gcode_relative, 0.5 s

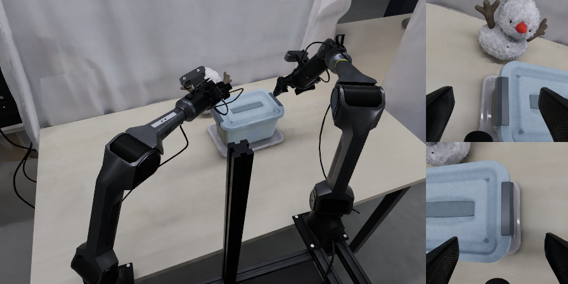R 409 -369 208, 42 25 -87, 12 -97 -22, 87. L 415 -79 233, 72 -17 -68, 9 -94 33, 87. Camera -323 118 838, 66 -20 -72, -29 -96 0

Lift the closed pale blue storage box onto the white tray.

T1 G91 G1 X0.2 Y0.5 Z0.0 A0.0 B0.0 C0.0 S88.2
T2 G91 G1 X0.8 Y0.0 Z0.7 A-0.3 B-0.1 C0.2 S87.8
